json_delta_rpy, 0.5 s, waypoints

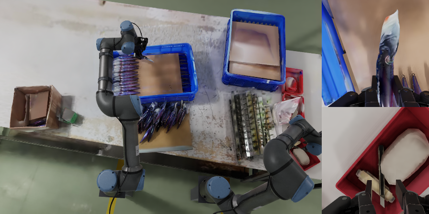R 293 -883 92, 0 1 -100, -95 31 0, 35. L 857 204 149, -4 -20 -98, -99 17 0, 24. Camera -122 2 1629, 38 2 -93, 6 -100 0

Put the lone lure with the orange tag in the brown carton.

{"right": {"position": {"x": -0.2, "y": 0.2, "z": -0.8}, "rotation": {"roll": -0.1, "pitch": -0.1, "yaw": -0.1}}, "left": {"position": {"x": -65.8, "y": 276.7, "z": 30.0}, "rotation": {"roll": 6.0, "pitch": -0.3, "yaw": 8.2}, "grip": 0.00}}
